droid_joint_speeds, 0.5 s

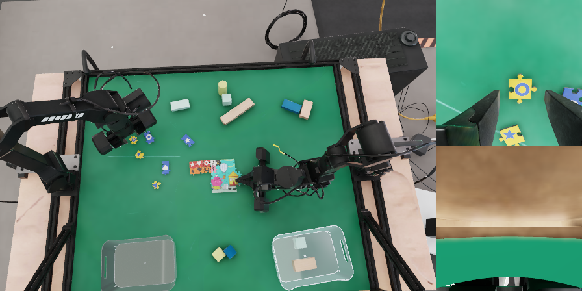R joints 11 116 21 68 15 8, -25 -73 10, 11 90 -43, -99 12 0, 0. L joints 33 90 46 -46 0 -88, 126 258 25, 0 0 -100, 51 -86 1, 37. Camera -204 -12 971, 29 0 -96, -5 -100 -1

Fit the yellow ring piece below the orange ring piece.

[0.00, 0.01, 0.00, 0.01, 0.00, 0.00, 1.00, 0.00, 0.05, -0.03, 0.08, 0.00, 0.00, 0.54]
